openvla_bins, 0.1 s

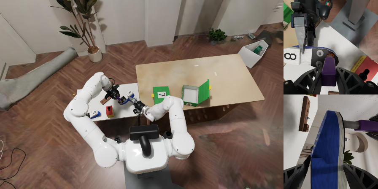R -119 33 1349, -79 -54 30, -12 -34 -93, 56. L -202 26 1263, 31 52 80, -67 71 -20, 20. Camera 1316, -2 -48 -88

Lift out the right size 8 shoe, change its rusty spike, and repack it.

128 128 128 128 128 128 49 128 128 128 123 121 116 0
